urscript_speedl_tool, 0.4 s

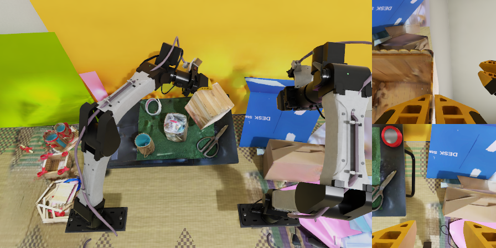R 321 529 429, 1 88 47, 100 -2 3, 43. L 76 580 545, 93 37 -5, 36 -92 -12, 2. Camera 1021, -1 83 56, 100 1 0

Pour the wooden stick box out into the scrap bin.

speedl(in_tool([0.000, 0.000, 0.000, 0.00, 0.00, 0.00]), a=5) # right
rq_move(138) # right
speedl(in_tool([-0.001, -0.006, 0.058, 0.19, 0.19, 0.66]), a=5) # left
rq_move(255) # left
